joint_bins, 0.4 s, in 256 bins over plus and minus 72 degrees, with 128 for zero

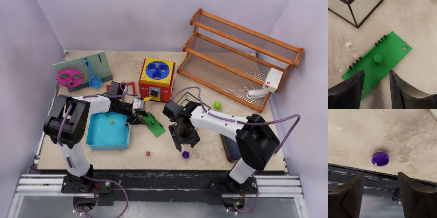R joints 48 95 62 -57 0 29, 153 -107 68, 0 -1 -100, 33 -94 1, 51. L joints -17 107 53 -12 62 63, 294 71 53, -8 -90 -42, -100 9 1, 39. Camera -155 3 963, 48 -2 -88, 0 -100 2

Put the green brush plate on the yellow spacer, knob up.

128 128 128 129 127 128 150 125 132 126 138 127 123 107
